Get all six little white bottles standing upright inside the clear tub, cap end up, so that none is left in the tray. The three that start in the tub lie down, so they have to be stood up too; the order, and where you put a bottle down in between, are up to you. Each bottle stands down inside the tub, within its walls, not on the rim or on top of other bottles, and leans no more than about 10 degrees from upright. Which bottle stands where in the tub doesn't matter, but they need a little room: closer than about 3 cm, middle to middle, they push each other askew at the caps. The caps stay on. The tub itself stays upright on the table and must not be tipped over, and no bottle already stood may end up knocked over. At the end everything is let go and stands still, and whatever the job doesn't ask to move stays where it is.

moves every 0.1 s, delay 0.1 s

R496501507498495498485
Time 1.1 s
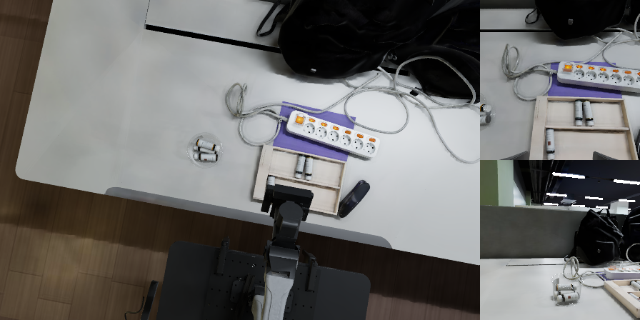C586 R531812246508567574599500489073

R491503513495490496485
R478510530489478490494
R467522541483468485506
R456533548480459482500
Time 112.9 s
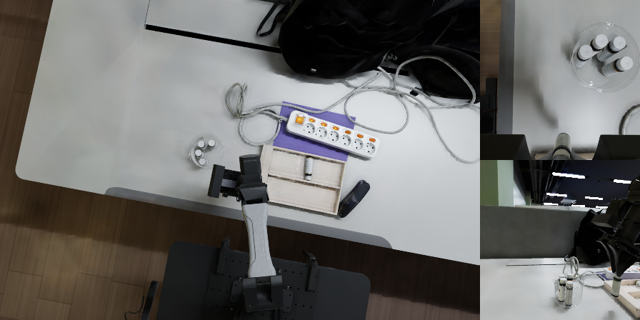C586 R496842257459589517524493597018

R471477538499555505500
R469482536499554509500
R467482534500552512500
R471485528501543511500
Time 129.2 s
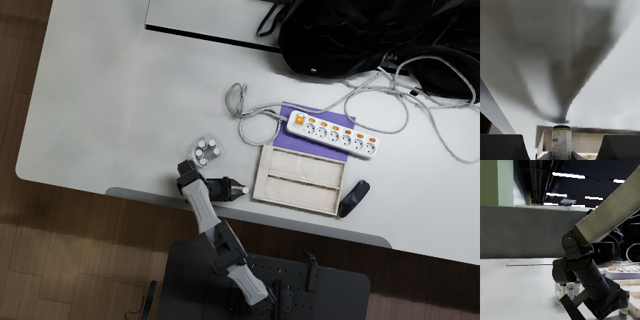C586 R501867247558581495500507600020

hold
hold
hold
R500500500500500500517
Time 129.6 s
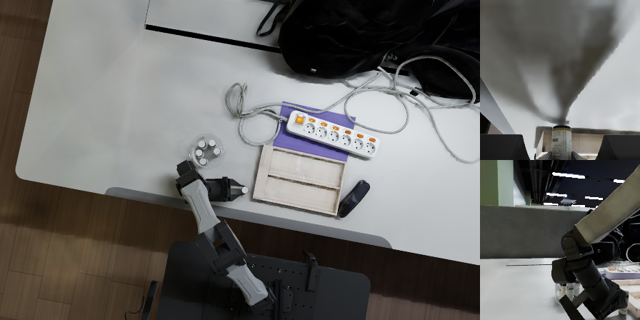C586 R501867247558581495499507600020

R500500499500500500517
R500500499500500500514
hold
hold
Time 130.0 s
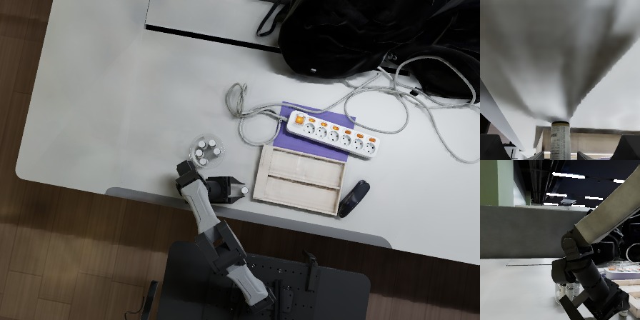C586 R501867247558581495499506600037

hold
hold
R501499499500501506523
R501496499500501513523
R502490496498501528512
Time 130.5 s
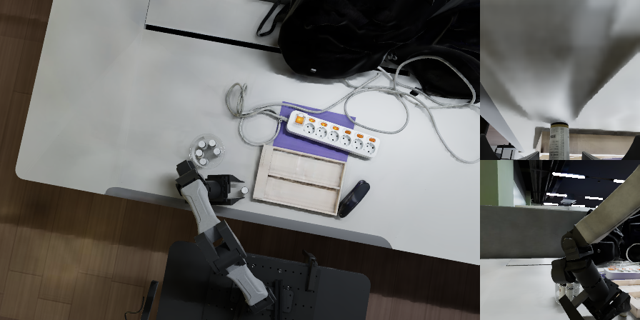C586 R500869248555583497498505600063

R503479496498501542500
R502473498499500553500
R498475497499498558500
R491483493498495559483
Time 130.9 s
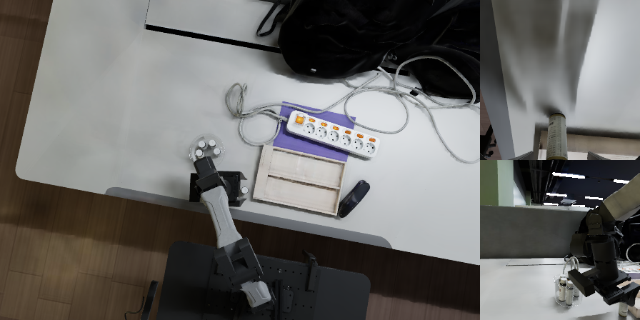C586 R504861249514599497500503600061

R486488492498493559483
R482490493500493550500
R481488495502494540506
R482487496503495526500
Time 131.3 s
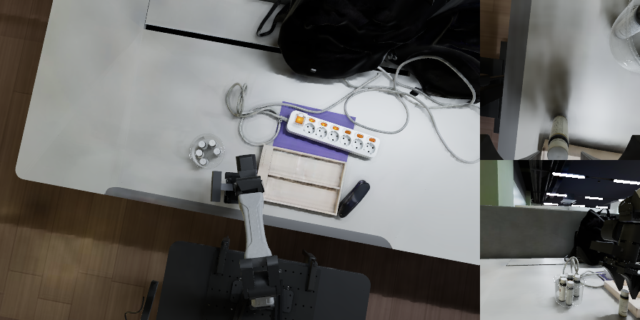C586 R504860248466594493497506600045

R486488496503496516500
R492489495502498509500
R498490495502500506500
R501491495502501504500
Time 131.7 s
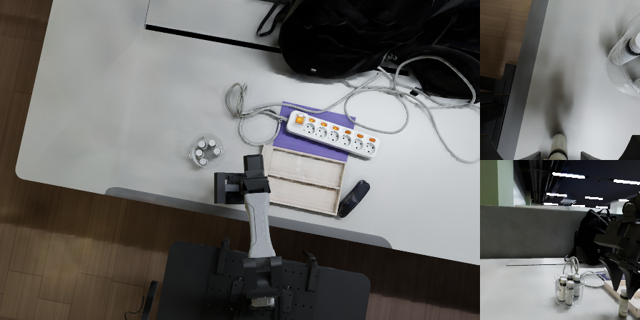C586 R500859248455589493492504600045

R502491495501501503500
R502493497
R501496498
R501499498
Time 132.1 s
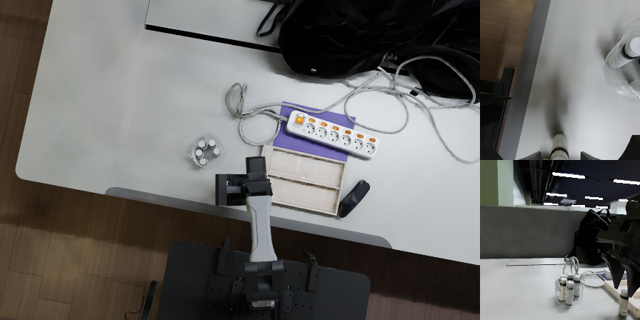C586 R500857248453588495493502600045

R501500498
R501501498
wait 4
R502500500
R503500500500500498500
R504500500
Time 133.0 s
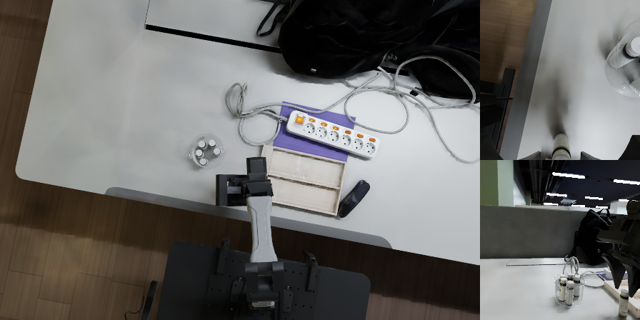C586 R500857247452588494493503600045

R505500501501500497500
R504500501501500497500
R504500501501500497500
R503501501
R503501500
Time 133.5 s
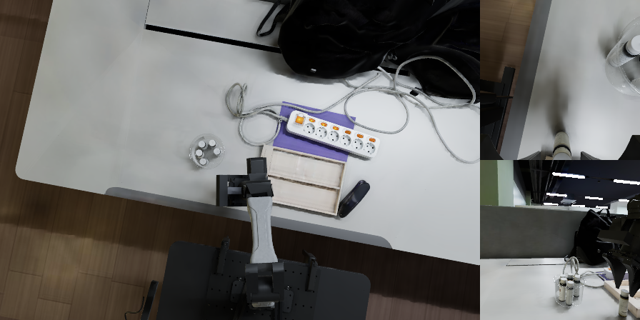C586 R501857247453588495493502600045

R503501500
R502501500
hold
hold
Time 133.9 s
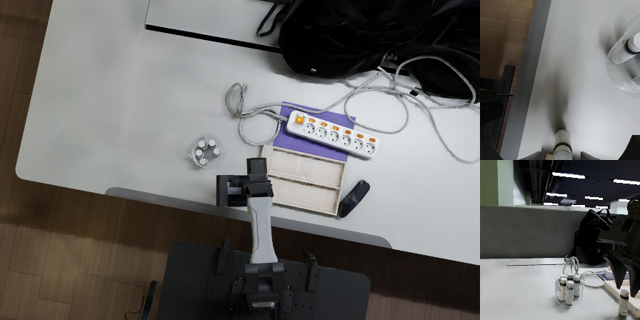C586 R502857247455589494493503600045

hold
hold
R499500501500500500467
R499500501500500500467
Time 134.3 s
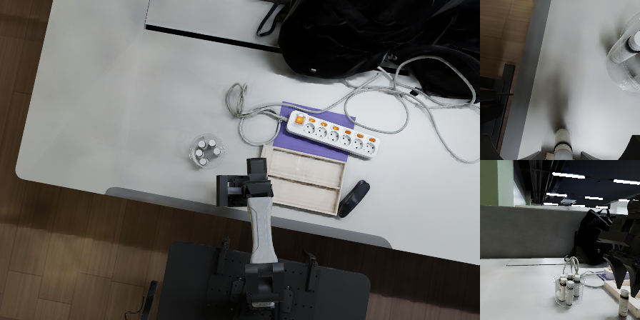C586 R502857247455589494493503600037

R499500501500500500482
R499500501500500500495
R499500501500500500495
R499500501500500500495
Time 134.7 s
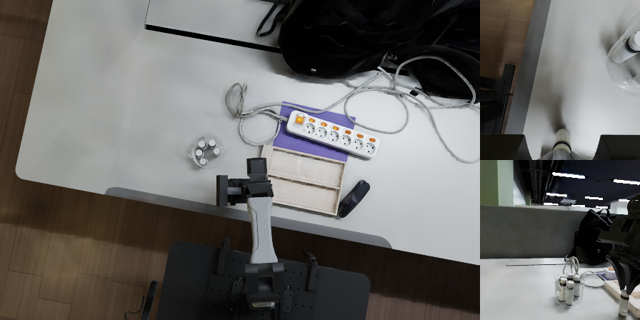C586 R502857247455589494493503600018

R499494502502500500505
R499489503503500500500
R494474511507503500500
R489461519510506500500
R474451536510513501500
R460446548509518502500
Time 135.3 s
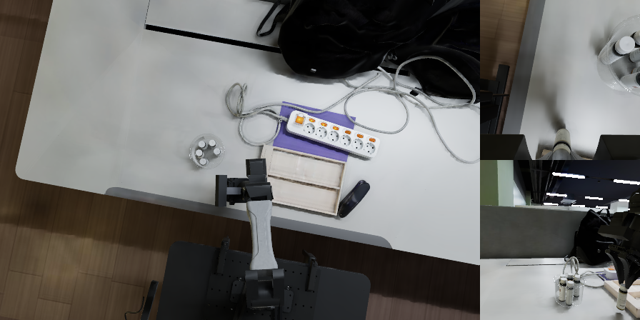C586 R501851250456590501496497600018

R447449549506523505500
R443460544501526507500
R455480530496524507500
R466490521495520506500
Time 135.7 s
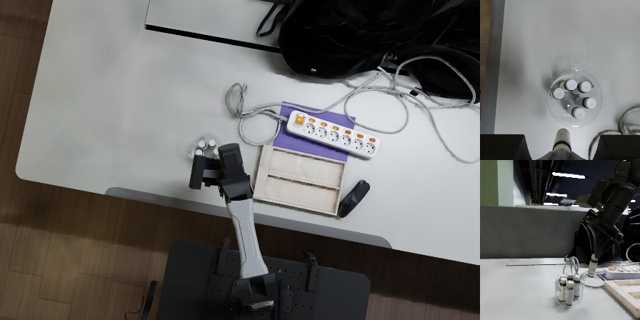C586 R483832265453586520514484598018

R483499511496514504500
R492502508497510502500
R496504506498506501500
R495504507499503501500
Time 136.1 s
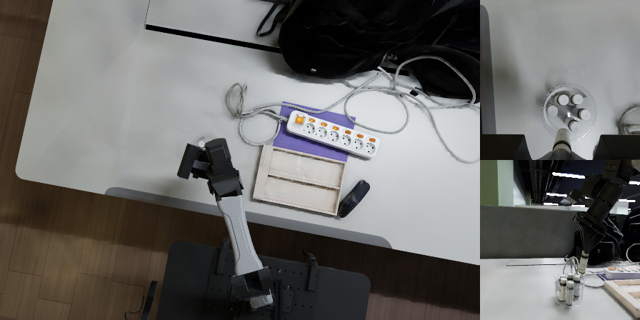C586 R478830268454585524527488596018

R495504507
R494504507
R495503505
R496502503
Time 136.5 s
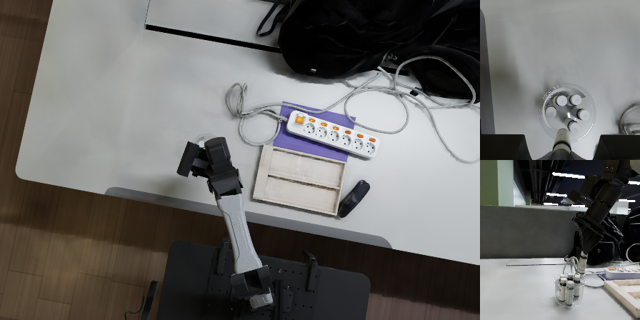C586 R478831269454585524529489595018

R498500502
R499499502
hold
hold
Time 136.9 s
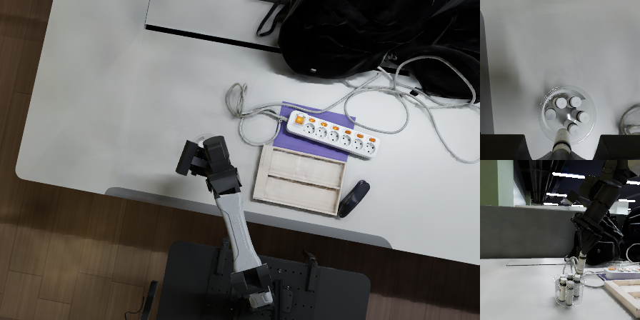C586 R477831269453585524529489595018

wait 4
R498502502499502501500
R496503504499504503500
R494515506496506503500
R494526506492507503500
R496540503489505501500
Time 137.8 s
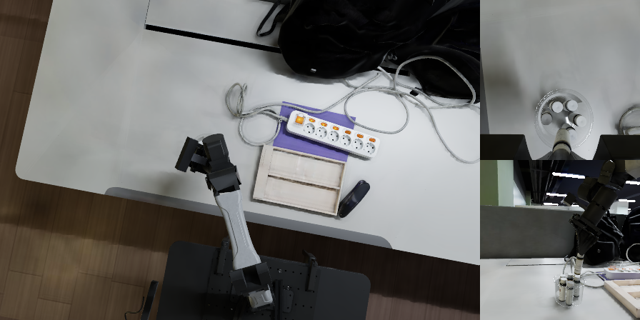C586 R476833272453584526533490594018

R497548501488503499500
R500549498488502498500
R502553496487501497500
R502537497492501498500
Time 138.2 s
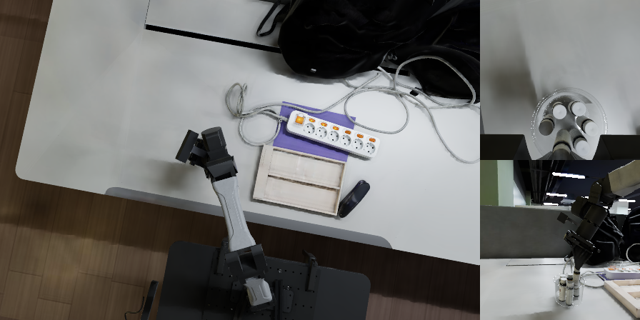C586 R475850273455588515536502593018

R502525498495501499500
R502515497496501499500
R503513495496501499500
R503510495497501499500
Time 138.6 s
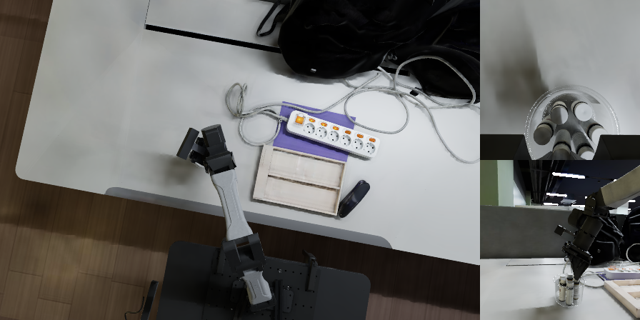C586 R474855274456589513536504593018

R503506495
R503505495
R503505495
R503505495
R503505495
R503505495
R503505495
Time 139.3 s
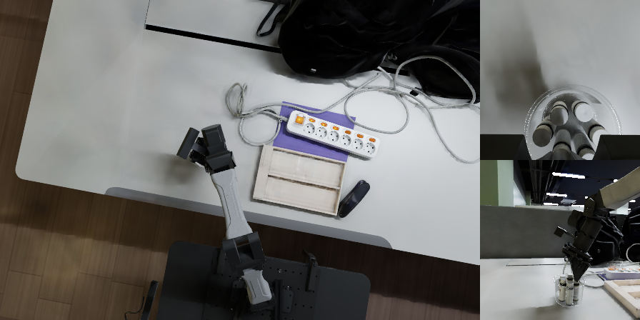C586 R474856273456589513537505593018

R503504496
R502502497
R501502497
R501502497
R502502497
R502502497
R501502497
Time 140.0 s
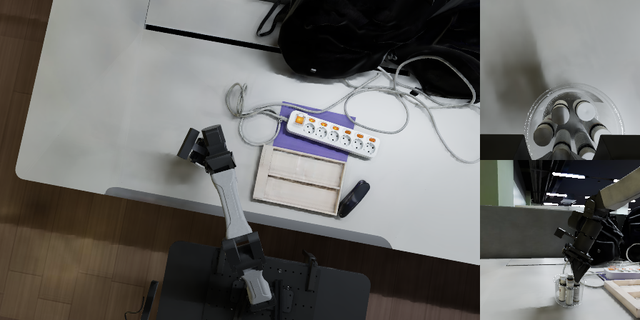C586 R475856273456589513537505593018

R501502498
R501502498
R501502498
R501502498
R501502498
R501502498
R500502498
R500502498
R501502499
R501502499
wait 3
R500502499499500500514
R500501499499500500512
R500501501500500500507
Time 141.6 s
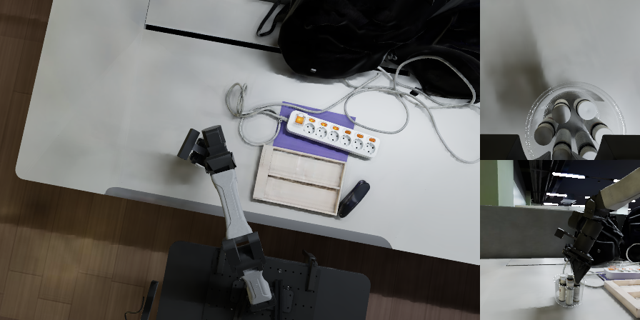C586 R475858271457590510537507593033

R497495506
R497495507
R497495507
R497495507
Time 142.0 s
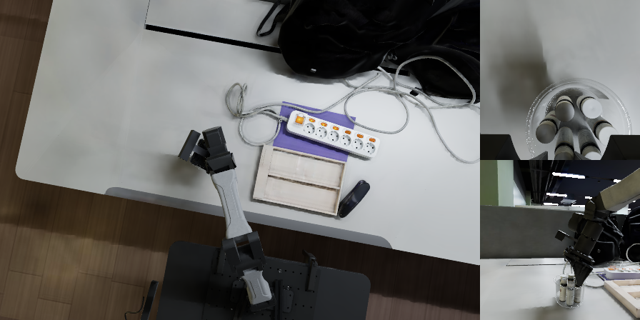C586 R476858271457590510537507593029

R497490507504499502500
R497485508505499502500
R497469508508499503500
R496452509512499504500
R500432506516500503521
R504414503519501502521
R508418499518501500509
R510434498515502498500
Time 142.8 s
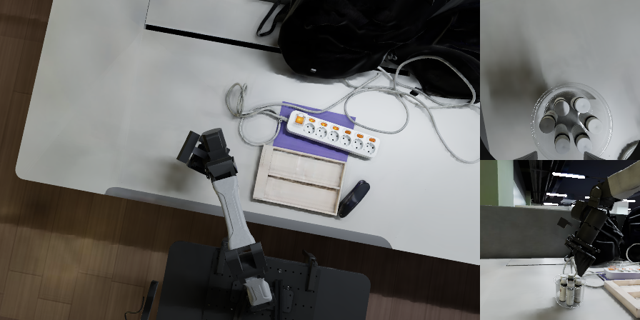C586 R476842271456587521538497593051

R508459499509502498500
R506476499506501498500
R504482500505500499500
R502482500504500500500
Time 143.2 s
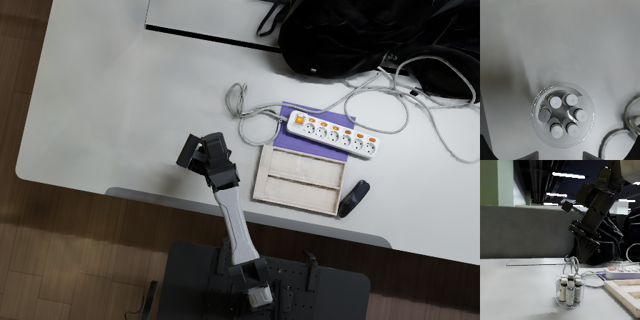C586 R478837271458587525539492592050

R502481499504500501500
R501481500504500501500
R500482500505500501500
R500484501504500501500
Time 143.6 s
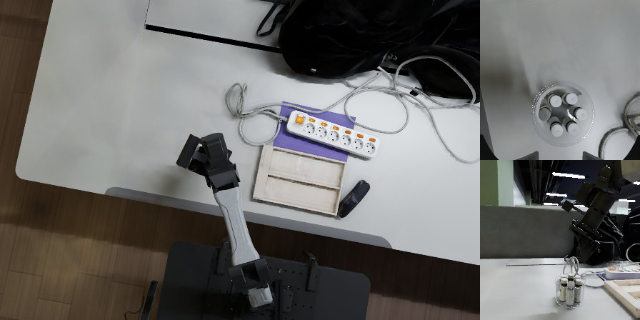C586 R478835271458587526539491592050

R500489501503500500500
R500497501
hold
R501502500
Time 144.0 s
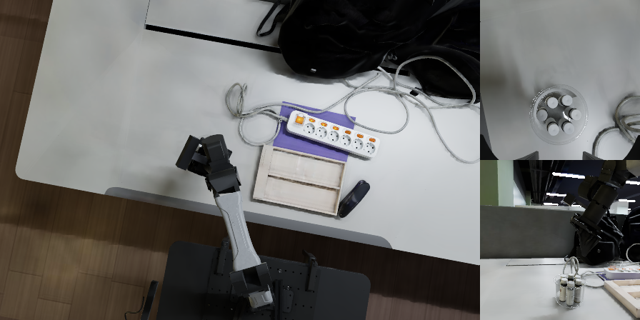C586 R478832271458586529539488591050

R500502499
R500502499
R500502500
R500502500
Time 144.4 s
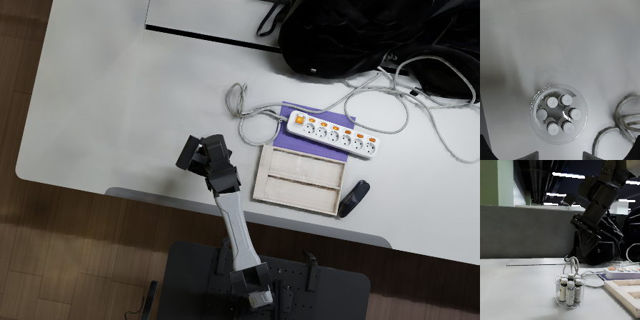C586 R478832271458586529539488591050

R500502500
hold
R500502500
R500502500
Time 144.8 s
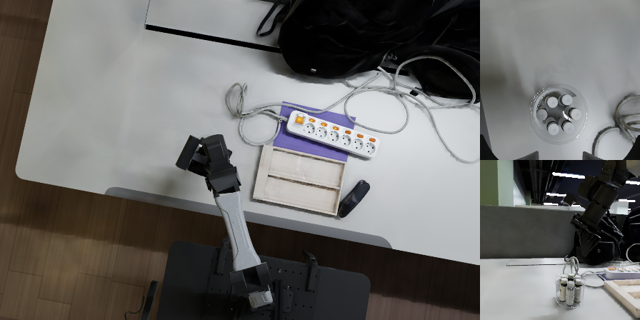C586 R478832271458586529539488591050

hold
hold
hold
hold
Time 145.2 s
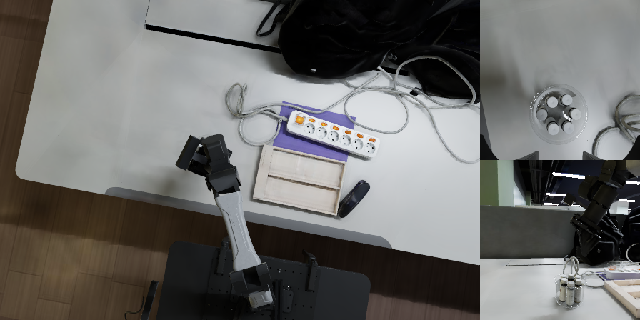C586 R478832271458586529539488591050

done
